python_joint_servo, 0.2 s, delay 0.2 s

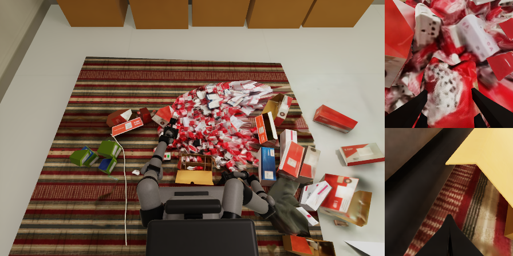R joints 8 50 -20 -77 5 -48 -83, 230 -177 62, -33 82 -48, 93 37 -1, 0. L joints -23 4 -18 -51 11 24 -9, 626 121 102, 67 -24 -70, -34 -94 0, 45. Camera -92 9 1460, 47 -1 -88, -1 -100 1
right.servo_j([0.137, 0.870, -0.351, -1.348, 0.096, -0.831, -1.449])
right.gripper.move(0.000)
left.servo_j([-0.408, 0.067, -0.307, -0.899, 0.195, 0.414, -0.157])
left.gripper.move(0.045)

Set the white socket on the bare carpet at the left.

left.servo_j([-0.410, 0.062, -0.300, -0.886, 0.185, 0.405, -0.161])
left.gripper.move(0.088)
